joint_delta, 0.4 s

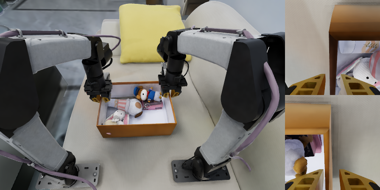R joints 16 101 77 -73 0 16, 277 -145 95, -12 -3 -99, 1 -100 2, 17. L joints -18 101 73 -70 3 -18, 267 138 82, -14 0 -99, 2 -100 -1, 17. Camera -51 -7 556, 58 -4 -81, -4 -100 2

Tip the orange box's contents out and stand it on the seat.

R478617621367462468501 L516622639363532526501
